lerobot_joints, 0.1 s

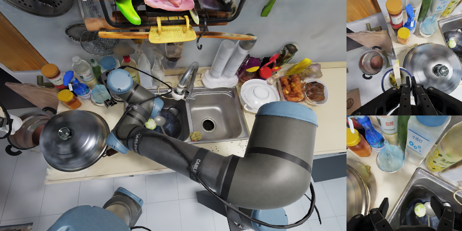R joints -35 -121 -84 -46 81 22, 583 212 164, 35 18 -92, 50 -87 2, 88. L joints -38 -85 -100 -79 76 69, 452 560 317, 26 -9 -96, -31 -95 0, 7. Camera 183 69 863, 37 -13 -92, -15 -99 8
{"right_j1.pos": -35.3, "right_j2.pos": -120.7, "right_j3.pos": -83.7, "right_j4.pos": -45.7, "right_j5.pos": 81.0, "right_j6.pos": 22.5, "right_grip.pos": 100, "left_j1.pos": -38.0, "left_j2.pos": -85.0, "left_j3.pos": -99.9, "left_j4.pos": -79.0, "left_j5.pos": 76.5, "left_j6.pos": 69.2, "left_grip.pos": 8}

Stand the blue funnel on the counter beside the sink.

{"right_j1.pos": -34.2, "right_j2.pos": -127.0, "right_j3.pos": -70.8, "right_j4.pos": -49.5, "right_j5.pos": 78.4, "right_j6.pos": 26.7, "right_grip.pos": 100, "left_j1.pos": -38.0, "left_j2.pos": -85.0, "left_j3.pos": -99.9, "left_j4.pos": -79.0, "left_j5.pos": 76.5, "left_j6.pos": 69.2, "left_grip.pos": 0}
